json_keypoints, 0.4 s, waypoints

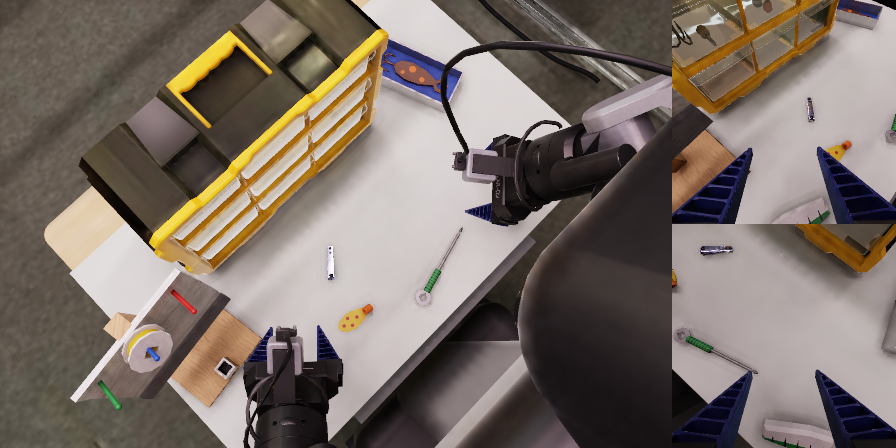R 196 -236 95, 39 34 -86, 66 -75 0, 66. L 230 113 136, 57 -52 -64, -68 -73 -1, 67. Camera 178 82 1016, 14 -14 -98, -71 -71 0
{"right": {"points": [149.4, -276.2, 197.9, 167.1, -203.3, 94.7, 224.3, -268.2, 95.0]}, "left": {"points": [162.1, 175.2, 212.9, 200.8, 81.2, 135.9, 259.7, 144.5, 136.7]}}

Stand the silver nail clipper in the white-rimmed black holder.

{"right": {"points": [149.3, -276.2, 197.8, 167.0, -203.2, 94.6, 224.4, -268.3, 94.9]}, "left": {"points": [177.5, 85.8, 111.6, 215.6, -8.5, 34.6, 274.1, 55.6, 34.0]}}
